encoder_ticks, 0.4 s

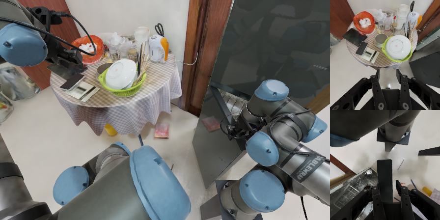R joints -56 -45 -146 -78 88 206, 235 -318 650, 1 0 -100, -14 99 0, 48. L joints -47 -54 -111 -85 71 40, 380 363 929, 47 -3 -88, -2 -100 2, 53. Camera -111 -2 1273, 63 2 -78, 2 -100 0
1414,1538,391,1160,3054,4396,48,1516,1429,789,1081,2859,2504,53

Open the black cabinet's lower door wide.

1471,1517,399,1162,3057,4497,48,1516,1429,789,1081,2859,2504,54
